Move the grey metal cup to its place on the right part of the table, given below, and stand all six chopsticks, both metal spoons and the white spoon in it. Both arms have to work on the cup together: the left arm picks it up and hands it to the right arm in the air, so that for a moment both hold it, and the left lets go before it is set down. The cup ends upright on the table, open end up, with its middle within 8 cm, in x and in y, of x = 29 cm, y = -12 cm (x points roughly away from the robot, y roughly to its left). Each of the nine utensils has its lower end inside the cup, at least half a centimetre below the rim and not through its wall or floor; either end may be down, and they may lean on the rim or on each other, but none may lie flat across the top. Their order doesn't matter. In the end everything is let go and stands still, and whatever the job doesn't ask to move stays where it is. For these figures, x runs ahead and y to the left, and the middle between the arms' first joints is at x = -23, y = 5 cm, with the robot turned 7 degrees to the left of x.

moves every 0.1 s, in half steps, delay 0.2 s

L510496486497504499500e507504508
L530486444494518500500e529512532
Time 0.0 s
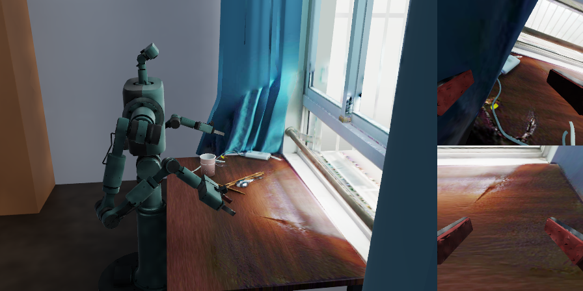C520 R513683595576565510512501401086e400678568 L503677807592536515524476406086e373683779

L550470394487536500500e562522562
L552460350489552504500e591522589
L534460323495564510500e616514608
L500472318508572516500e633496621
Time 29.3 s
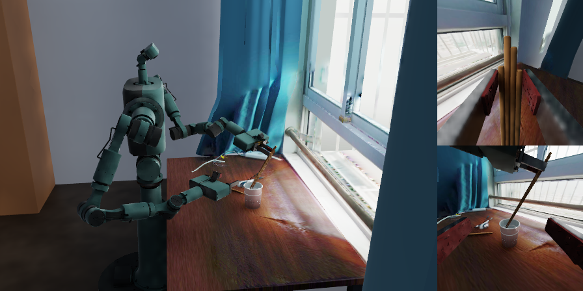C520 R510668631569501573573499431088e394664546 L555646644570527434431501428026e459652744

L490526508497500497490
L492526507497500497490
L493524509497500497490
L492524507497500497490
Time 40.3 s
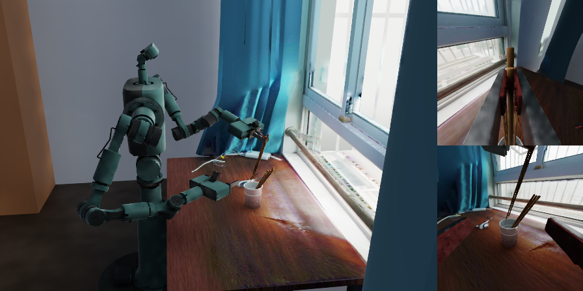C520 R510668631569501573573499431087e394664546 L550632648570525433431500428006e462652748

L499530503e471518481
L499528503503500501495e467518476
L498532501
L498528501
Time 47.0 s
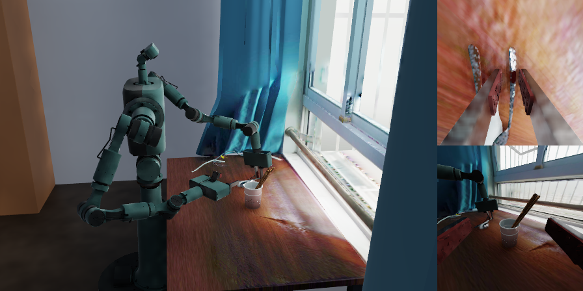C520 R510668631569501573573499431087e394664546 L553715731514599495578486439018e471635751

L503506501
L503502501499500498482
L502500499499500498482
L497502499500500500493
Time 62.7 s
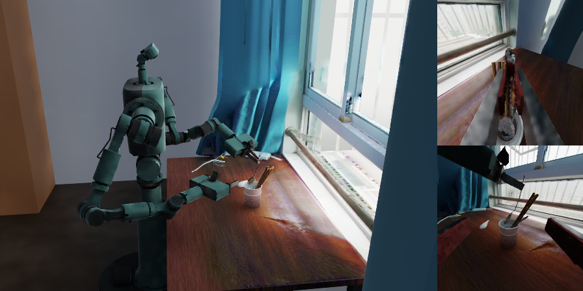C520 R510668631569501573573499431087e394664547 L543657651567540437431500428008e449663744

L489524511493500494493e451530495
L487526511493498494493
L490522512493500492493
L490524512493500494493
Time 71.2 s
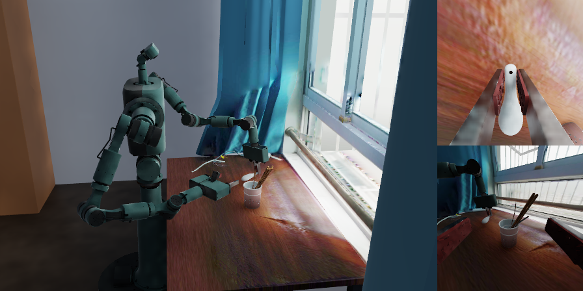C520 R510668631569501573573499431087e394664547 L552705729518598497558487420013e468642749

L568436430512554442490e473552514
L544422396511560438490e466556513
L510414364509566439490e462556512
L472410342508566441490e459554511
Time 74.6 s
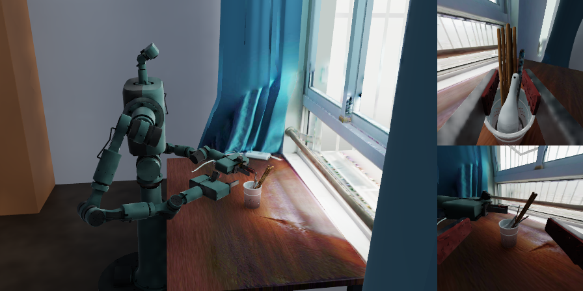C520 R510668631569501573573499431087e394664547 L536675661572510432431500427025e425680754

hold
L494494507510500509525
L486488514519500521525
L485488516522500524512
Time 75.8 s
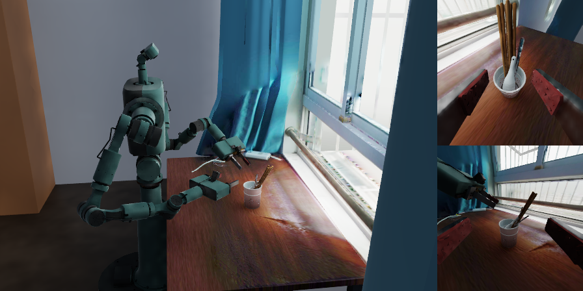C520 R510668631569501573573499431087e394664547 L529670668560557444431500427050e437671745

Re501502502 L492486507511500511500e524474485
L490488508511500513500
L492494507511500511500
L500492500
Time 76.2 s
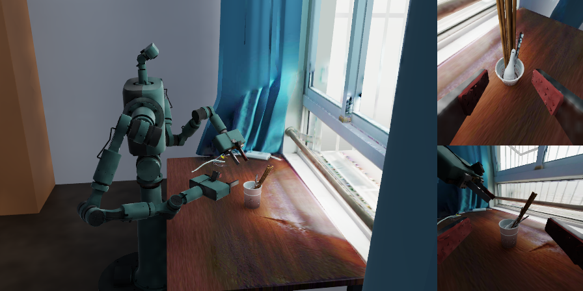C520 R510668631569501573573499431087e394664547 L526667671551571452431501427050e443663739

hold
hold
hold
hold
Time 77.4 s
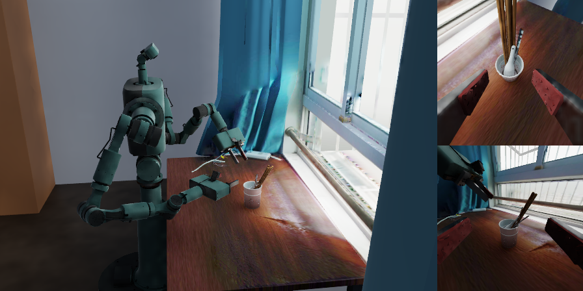C520 R510668631569501573573499431087e394664547 L525665671550574454431501428050e445661737

hold
hold
hold
hold
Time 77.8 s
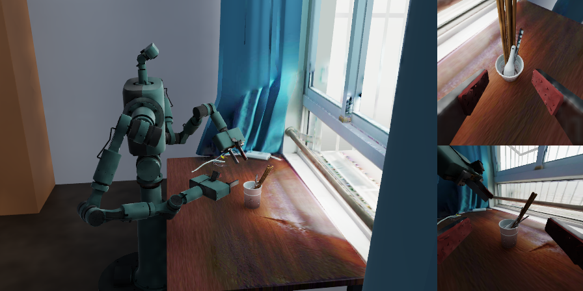C520 R510668631569501573573499431087e394664547 L525665671550574454431501428050e445661737

done
